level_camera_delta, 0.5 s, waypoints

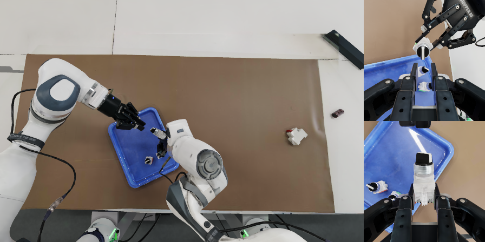R -66 701 44, -40 88 25, 52 -1 86, 29. L -148 663 81, 71 53 -47, -4 -63 -78, 21. Camera 870, 2 99 15, 100 -2 0

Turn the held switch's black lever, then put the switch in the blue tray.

R498500500499499500471 L504498507501499494499
